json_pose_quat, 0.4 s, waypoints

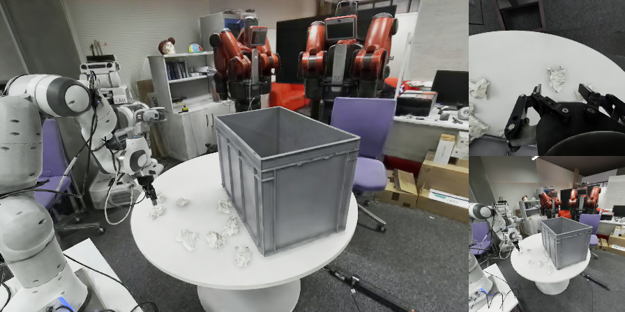R 442 240 82, 0 0 -100, 15 99 0, 86. Camera 57 -757 742, 64 65 -41, 68 -73 -7
{"arm": {"position": [0.442, 0.240, 0.082], "rotation": [0.001, 0.076, 0.997, 0.001], "gripper": 0.086}}

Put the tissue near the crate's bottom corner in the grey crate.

{"arm": {"position": [0.442, 0.242, 0.068], "rotation": [0.000, 0.076, 0.997, 0.001], "gripper": 0.087}}
